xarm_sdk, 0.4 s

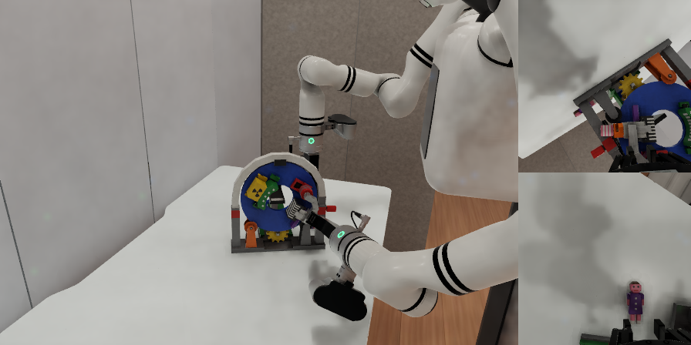R 311 -146 69, 0 0 -100, -53 85 0, 32. L 253 26 121, 51 -84 -21, 78 35 51, 20. Camera 117 763 515, 32 -88 -37, -94 -34 0
right.set_servo_cartesian([311.0, -146.0, 69.1, 179.9, -0.1, -147.8])
right.set_gripper_position(442)
left.set_servo_cartesian([253.3, 26.5, 120.9, 112.0, 56.3, 49.7])
left.set_gripper_position(276)

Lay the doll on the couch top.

right.set_servo_cartesian([309.4, -145.3, 55.6, 179.8, -0.1, -148.2])
right.set_gripper_position(435)
left.set_servo_cartesian([253.3, 26.5, 120.9, 112.1, 56.3, 49.8])
left.set_gripper_position(262)
